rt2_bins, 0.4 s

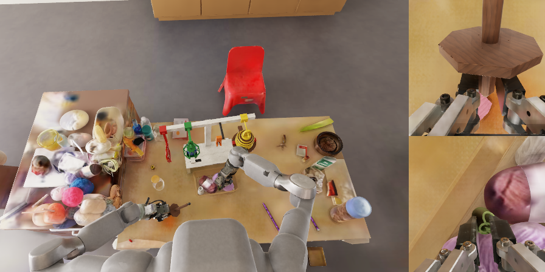R 409 -83 47, -28 28 -92, 69 72 1, 15. L 284 184 69, 15 -58 -80, -98 -18 -5, 17. Camera 32 10 1451, 46 -1 -89, -4 -100 -1

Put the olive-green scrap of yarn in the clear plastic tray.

0 128 128 126 128 128 128 254 128 128 128 128 128 128 255
